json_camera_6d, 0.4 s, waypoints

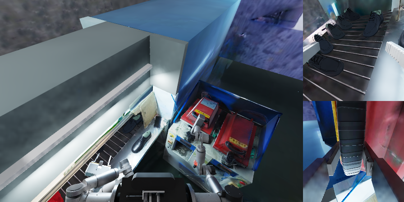R 414 147 1120, 37 -30 88, -28 87 41, 26. L -393 460 1063, 1 -45 89, 95 29 13, 92. Camera 1267, 0 -68 -73
{"right": {"position": [0.414, 0.147, 1.120], "rotation": [0.888, 0.396, -0.234, -0.279, 0.868, 0.411], "gripper": 0.026}, "left": {"position": [-0.393, 0.460, 1.063], "rotation": [0.320, -0.844, -0.430, 0.947, 0.291, 0.132], "gripper": 0.092}}

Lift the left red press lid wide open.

{"right": {"position": [0.415, 0.147, 1.120], "rotation": [0.888, 0.396, -0.234, -0.279, 0.868, 0.411], "gripper": 0.037}, "left": {"position": [-0.393, 0.460, 1.063], "rotation": [0.319, -0.845, -0.430, 0.948, 0.291, 0.132], "gripper": 0.092}}
